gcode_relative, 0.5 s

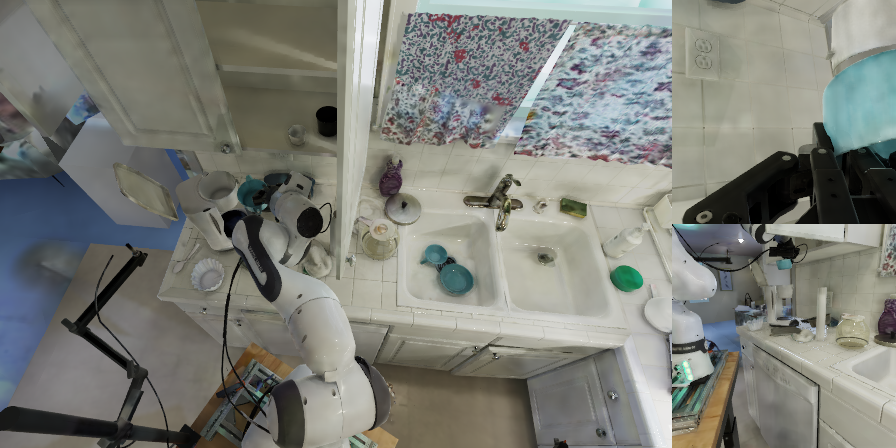R 473 394 621, 37 75 -54, -86 50 10, 7. Camera 5 -142 1517, 45 27 -85, 52 -85 0

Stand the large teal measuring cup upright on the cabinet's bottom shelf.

G91 G1 X38.8 Y2.8 Z77.0 A2.6 B-0.7 C-2.2 S0.1
